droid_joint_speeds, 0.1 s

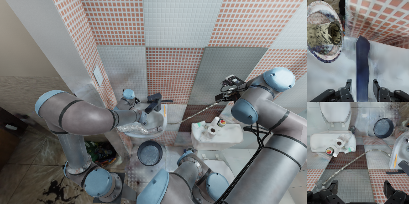R joints 44 -126 110 -93 -71 -41, 369 -355 412, 45 0 -89, 2 100 1, 88. L joints 66 -71 121 -145 -80 54, 542 241 13, 15 12 -98, 96 20 17, 45. Camera -78 17 940, 63 2 -78, 3 -100 0

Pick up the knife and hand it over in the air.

[0.00, 0.00, 0.00, 0.00, 0.00, 0.00, 0.00, -0.01, -0.01, 0.01, 0.01, 0.00, -0.02, 0.95]
